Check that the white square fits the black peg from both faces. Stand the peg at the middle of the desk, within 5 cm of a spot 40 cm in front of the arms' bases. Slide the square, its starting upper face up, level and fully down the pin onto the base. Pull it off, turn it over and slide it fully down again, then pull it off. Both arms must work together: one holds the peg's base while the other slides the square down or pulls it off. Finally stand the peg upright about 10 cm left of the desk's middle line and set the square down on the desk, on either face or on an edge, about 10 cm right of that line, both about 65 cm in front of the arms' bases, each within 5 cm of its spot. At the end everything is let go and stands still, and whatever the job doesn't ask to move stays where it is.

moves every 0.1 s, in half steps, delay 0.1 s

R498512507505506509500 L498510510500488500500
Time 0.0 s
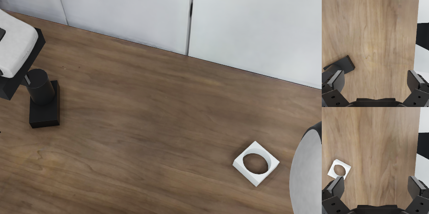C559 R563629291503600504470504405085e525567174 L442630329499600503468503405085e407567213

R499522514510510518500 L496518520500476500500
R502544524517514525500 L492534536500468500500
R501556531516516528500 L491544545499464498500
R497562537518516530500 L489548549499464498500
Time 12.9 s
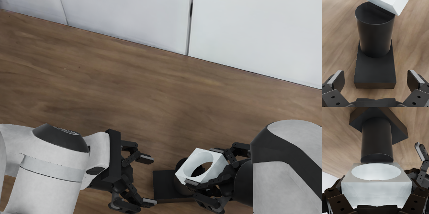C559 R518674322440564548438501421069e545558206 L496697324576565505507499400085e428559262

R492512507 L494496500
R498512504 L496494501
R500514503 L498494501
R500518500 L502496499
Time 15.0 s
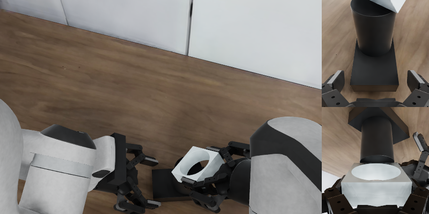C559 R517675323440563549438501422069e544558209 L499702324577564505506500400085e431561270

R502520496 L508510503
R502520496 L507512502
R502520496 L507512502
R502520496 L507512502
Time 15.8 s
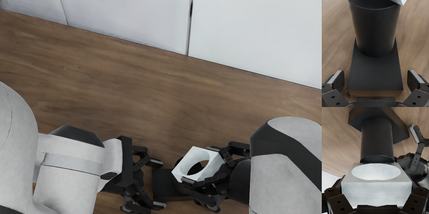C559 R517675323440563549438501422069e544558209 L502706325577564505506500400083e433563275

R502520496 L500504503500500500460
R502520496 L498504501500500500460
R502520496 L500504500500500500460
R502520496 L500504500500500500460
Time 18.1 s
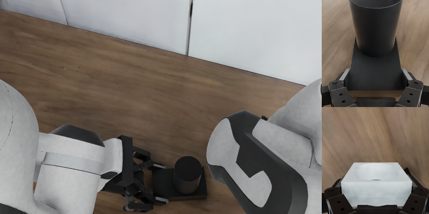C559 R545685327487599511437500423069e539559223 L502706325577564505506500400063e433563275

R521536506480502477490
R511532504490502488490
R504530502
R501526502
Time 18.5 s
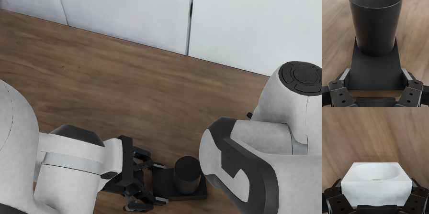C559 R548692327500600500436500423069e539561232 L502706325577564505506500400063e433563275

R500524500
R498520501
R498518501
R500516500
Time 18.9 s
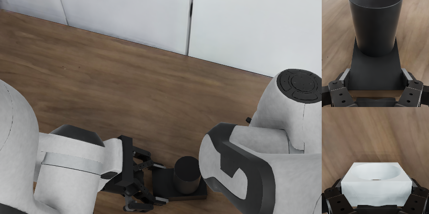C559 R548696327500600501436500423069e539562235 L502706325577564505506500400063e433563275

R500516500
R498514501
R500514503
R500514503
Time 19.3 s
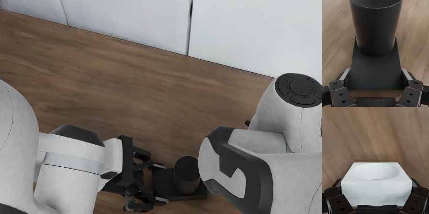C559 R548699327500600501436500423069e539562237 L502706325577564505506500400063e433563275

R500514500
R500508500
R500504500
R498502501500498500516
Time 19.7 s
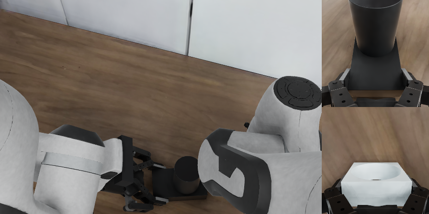C559 R548700327500600501436500423069e539563239 L502706325577564505506500400063e433563275

R498502501500498500516
R500502500493500492516
R503502500487500485511
R501496502479500476500
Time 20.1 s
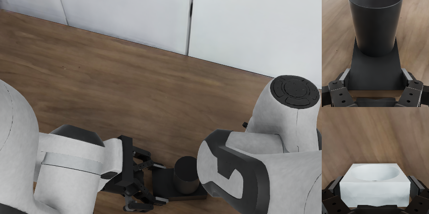C559 R548701327503600498436500423084e539563239 L502706325577564505506500400063e433563275

R503494503476500473500
R504490502475500471500
R504492502478500471500
R504490502478500471500
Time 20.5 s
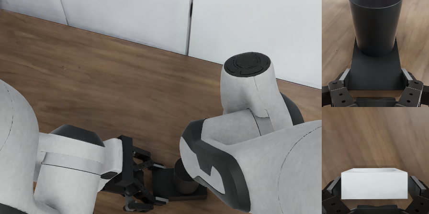C559 R549699327522596482436500423085e537565245 L502706325577564505506500400063e433563275

R504490502478500471500
R503492503476500473500
R503496503476500473500
R503498503479500476500
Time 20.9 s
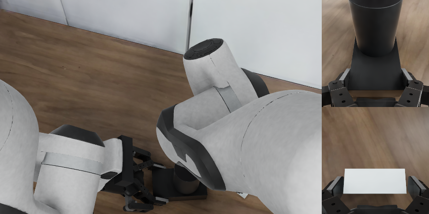C559 R549697326540585467437500423085e533569253 L502706325577564505506500400063e433563275

R503498503483500477500
R503498503492500488500
hold
hold
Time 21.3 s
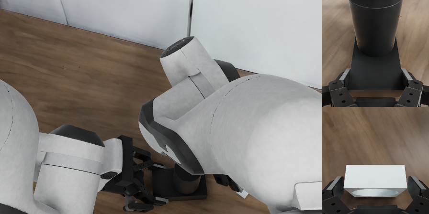C559 R549697327550576459437500423085e530574259 L502706325577564505506500400063e433563275

hold
hold
hold
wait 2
R500500500500500500460
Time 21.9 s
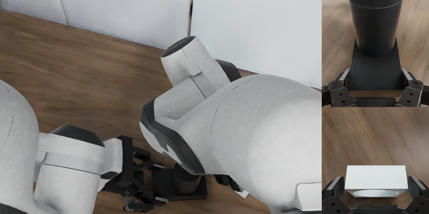C559 R549697327550576459437500423085e530574259 L502706325577564505506500400063e433563275

R500500500500500500460
R500500500500500500460
R500500500500500500460
R500482500500500500460
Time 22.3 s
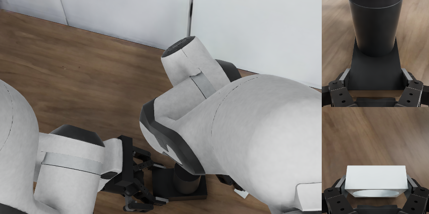C559 R549697327550576459437500423070e530574259 L502706325577564505506500400063e433563275

R500462500501500502460
R499430498509500513460
R497416497519500526490
R502410496525500532490
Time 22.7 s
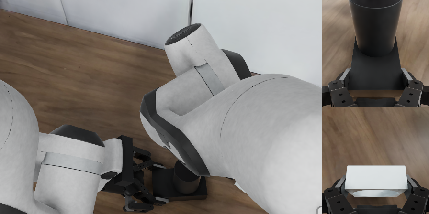C559 R549687328545581464437500422070e532569252 L502706325577564505506500400063e433563275

R500414494525500532490
R492438499522500531490
R489454499523500530490
R468484493523500530490
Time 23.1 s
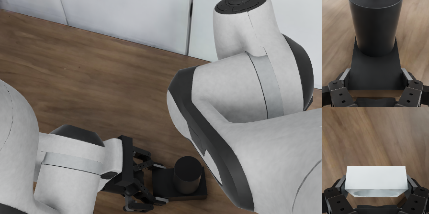C559 R548670328524595480437500422070e536560231 L502706325577564505506500400063e433563275

R447500490525498532490
R430508486525498532490
R430504489525500532490
R431500488525500532490
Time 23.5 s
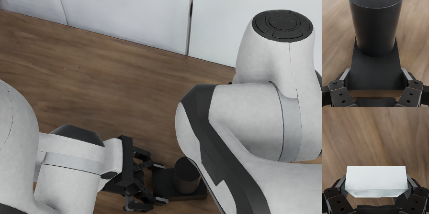C559 R537669326502600498437500422070e538558218 L502706325577564505506500400063e433563275

R433500489525498532490
R442504492526498530490
R451506492525500532490
R461510494525500532490
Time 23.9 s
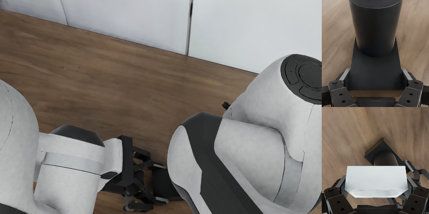C559 R524669324479596516438500422070e540558208 L502706325577564505506500400063e433563275

R466512498525498532490
R476514500526500530490
R482514500525500532490
R487512500526498533490
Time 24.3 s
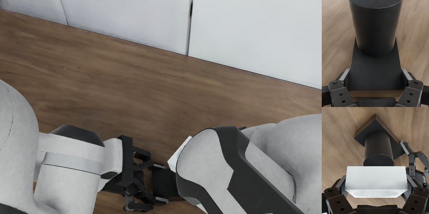C559 R518672323459585533438500422070e545558206 L502706325577564505506500400063e433563275

R491510505526498533490
R497508505524500527490
R497510505518500521490
R497510505509500511490
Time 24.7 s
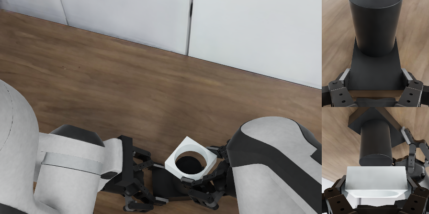C559 R517674323443569544438500421070e551559208 L502706325577564505506500400063e433563275

R498510507
R495506507
R497506505
R501506504
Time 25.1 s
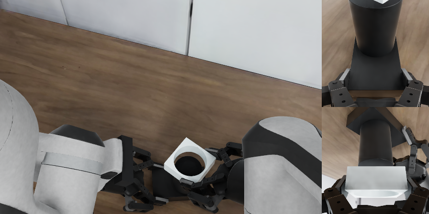C559 R516677323440565547438500421070e551559211 L502706325577564505506500400063e433563275

R500500506
R500498506
R498498504
R498498504
R498498504
R498498504
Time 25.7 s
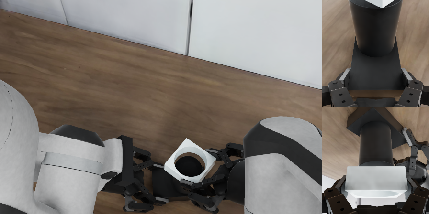C559 R516677323440565547438500421070e550559211 L502706325577564505506500400063e433563275

hold
hold
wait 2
R499506498
R499512498
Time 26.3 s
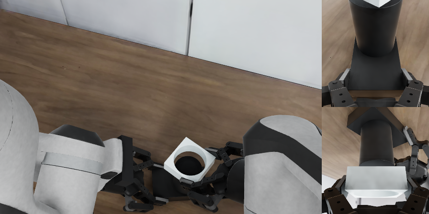C559 R516677324440565547438500421070e550559212 L502706325577564505506500400063e433563275

R499512498
R500512500
R500510500
R500516500
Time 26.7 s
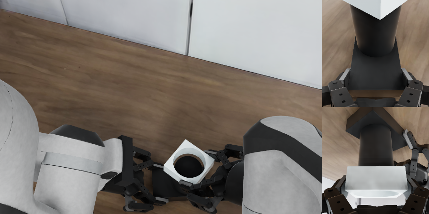C559 R516680324440565547438500421070e548559214 L502706325577564505506500400063e433563275

R498514501
R500514503
R500514500
R500514500
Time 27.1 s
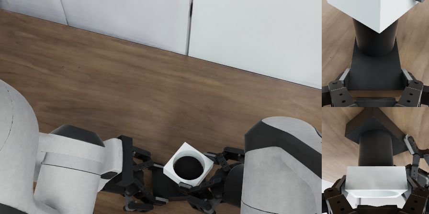C559 R516683324440565547438500421070e547559217 L502706325577564505506500400063e433563275

R500514500
R501514502
R500514500
R500514500
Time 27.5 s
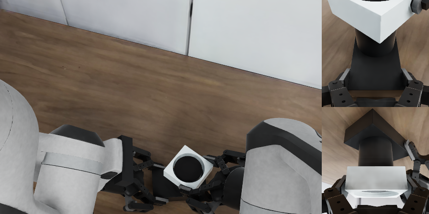C559 R516685323440565547438500421070e545559220 L502706325577564505506500400063e433563275

R498514501
R500514500
R500512500
R500512500
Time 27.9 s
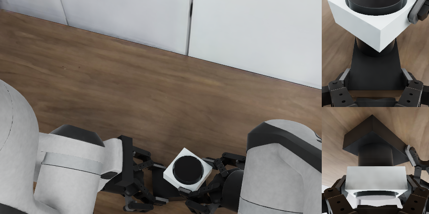C559 R516689323440565547438500421070e543559224 L502706325577564505506500400063e433563275

R501514502
R501516502
R500514500
R500512500
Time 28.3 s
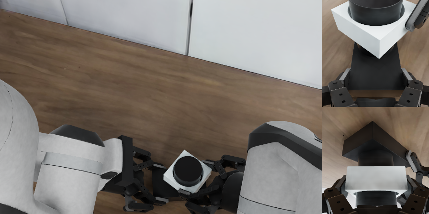C559 R516691324440565547438500421070e541559226 L502706325577564505506500400063e433563275

R500514500
R501514502
R500514500
R500514500
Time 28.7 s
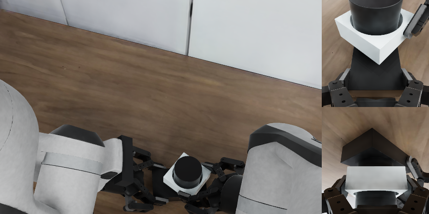C559 R516695323440565547438500421070e539560230 L502706325577564505506500400063e433563275

R500514500
R501514502
R501512502
R501514502
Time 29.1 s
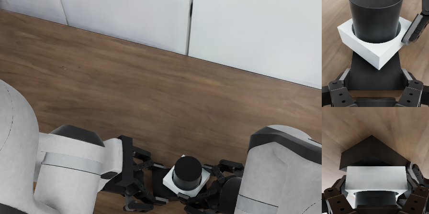C559 R516698324440565547438500421070e537561233 L502706325577564505506500400063e433563275

R500514500
R500508500
R502508496
R502508496
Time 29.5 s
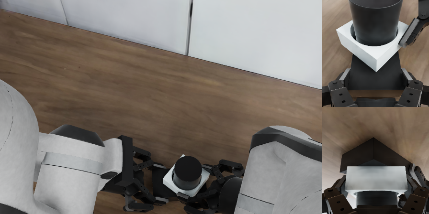C559 R516699324440564548438501421070e536561234 L502706325577564505506500400063e433563275

R502508496
R502508496
R502508496
R502508496
R502508496
R502486493 L500504500
R503464492 L500508500
R502434493 L500508500
R500422494 L500508500
R502448493 L499508498
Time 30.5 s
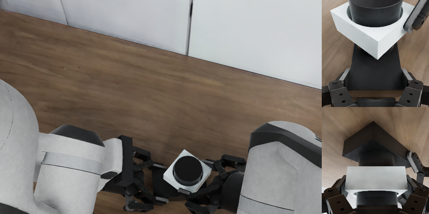C559 R516692324440564548438501421070e540559227 L502706325577563505506500400063e433564276

R500452494 L499508498
R500444494 L499508498
R500444497 L499508498
R502454493 L499508498
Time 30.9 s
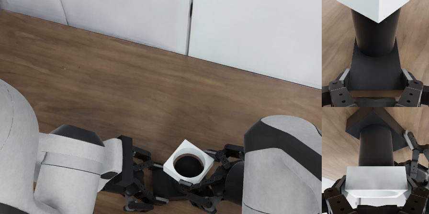C559 R516678324440564548438501421070e548559214 L502706325577563505506500400063e433564276

R501464492 L499508498
R509470498492500491490 L499508498
R518486500486502483490 L499506498
R541508502476504476490 L499508498
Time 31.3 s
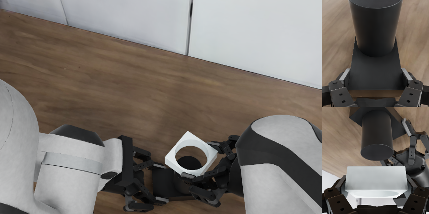C559 R517671324443568546438501421070e551559205 L502706325577563505506500400063e433564276

R558502508472504474490 L499508498
R570496514472504471490 L499506498
R569498509471504472490 L499508498
R564506510472504471490 L499508498
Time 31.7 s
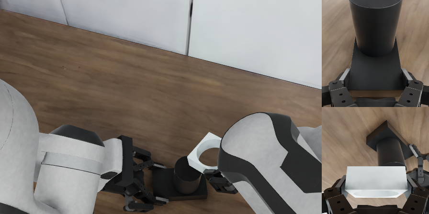C559 R529672325459585532436498423070e546558207 L502706325577563505506500400063e433564276

R564510510472504471490 L499508498
R562524510474504473490 L499508498
R555536508474504473490 L499506498
R543548507472504471490 L499506498
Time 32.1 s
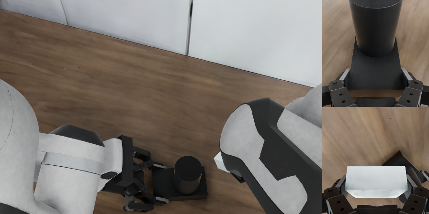C559 R542676327478596515433496426070e542558216 L502706325577563505506500400063e433564276

R536548508472504471490 L499508498
R519542507475504471490 L499508498
R511536504475504471490 L499506498
R504530499474504470490 L499506498
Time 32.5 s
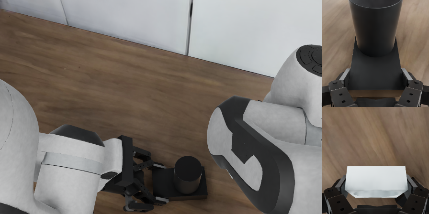C559 R548686328498600496430495428070e539560231 L502706325577563505506500400063e433564276

R504524502474506470490 L499508498
R505518503475506471490 L499508498
R504516502475504471490 L499506498
R505512503475504471490 L499508498
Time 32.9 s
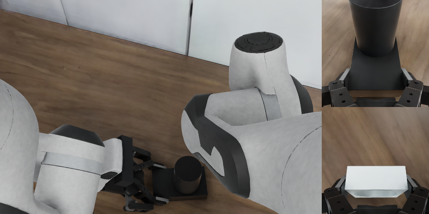C559 R548692327518595476427496432070e536565243 L502706325577563505506500400063e433564276

R505510503475504471490 L499508498
R505506503474504473490 L499506498
R505504503475504471490 L499506498
R504504505480502477490 L499508498
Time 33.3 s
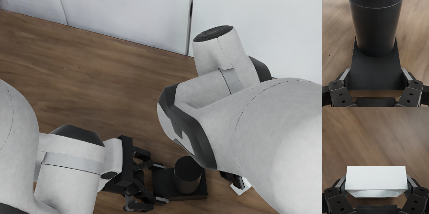C559 R549695326535583457425498434070e531571255 L502706325577563505506500400063e433564276

R502506506487502485490 L499508498
R505504503496502493490 L499506498
R505502503 L499506498
R504502502 L499508498
